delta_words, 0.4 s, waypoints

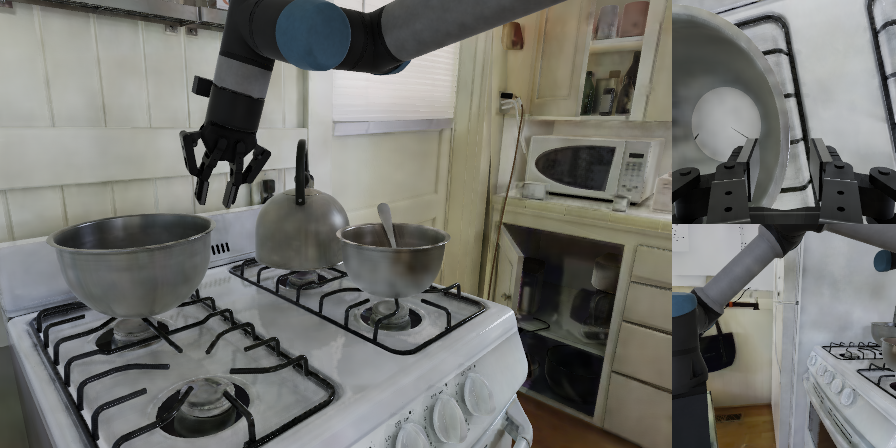R -182 106 639, -29 95 6, 82 22 53, 32. Camera 315, 0 23 97, 100 0 0

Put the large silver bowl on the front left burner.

R left 15 down 48 away 3 tipaway 0 open 1
